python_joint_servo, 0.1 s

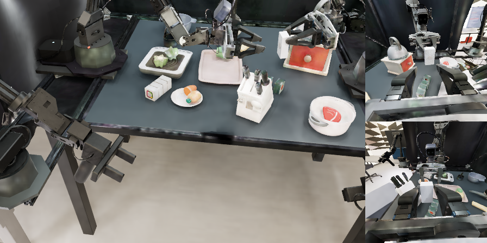R joints 22 -29 76 15 -39 -13, -79 -148 196, -20 97 -13, 98 20 2, 35. L joints -17 20 33 -28 -55 18, -72 -76 166, 12 -99 0, -99 -12 -1, 53. Camera -965 26 615, 75 10 -65, 14 -99 0
right.servo_j([0.376, -0.511, 1.320, 0.269, -0.677, -0.225])
right.gripper.move(0.035)
left.servo_j([-0.303, 0.355, 0.574, -0.496, -0.954, 0.321])
left.gripper.move(0.053)

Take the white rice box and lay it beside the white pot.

right.servo_j([0.365, -0.601, 1.324, 0.269, -0.516, -0.249])
right.gripper.move(0.000)
left.servo_j([-0.325, 0.329, 0.643, -0.510, -0.985, 0.311])
left.gripper.move(0.054)
